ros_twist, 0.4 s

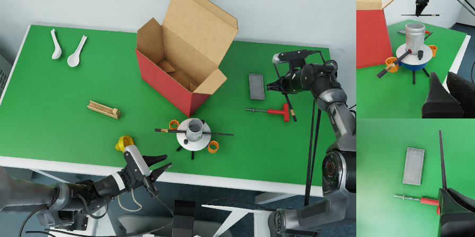R 402 -308 125, 40 -1 -92, 20 -98 10, 5. L 135 45 126, 53 -77 -35, -83 -56 0, 20. Camera -30 1 861, 38 2 -93, 7 -100 0

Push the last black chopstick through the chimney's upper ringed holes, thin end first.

right_twist: {linear: {x: -0.092, y: 0.063, z: 0.024}, angular: {x: -0.05, y: 0.00, z: 0.09}}
right_gripper: {position: 0.000}
left_twist: {linear: {x: 0.000, y: 0.000, z: 0.000}, angular: {x: 0.00, y: 0.00, z: 0.00}}
left_gripper: {position: 0.020}
